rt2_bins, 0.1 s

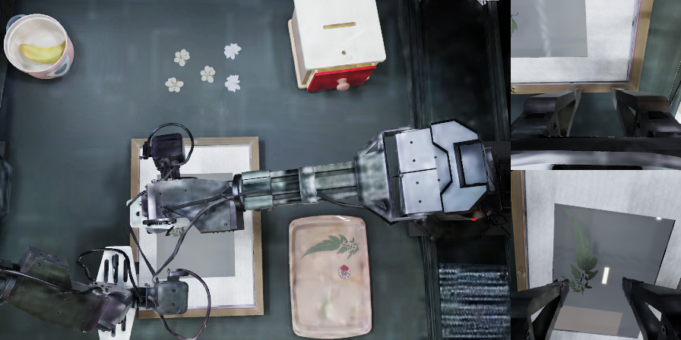R -46 38 67, -1 0 -100, 15 -99 0, 57. L -176 137 39, -1 -1 -100, -100 -1 1, 37. Camera -79 -55 810, 14 -4 -99, -1 -100 4

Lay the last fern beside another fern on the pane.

0 129 116 128 129 128 143 18 128 128 128 128 128 128 105
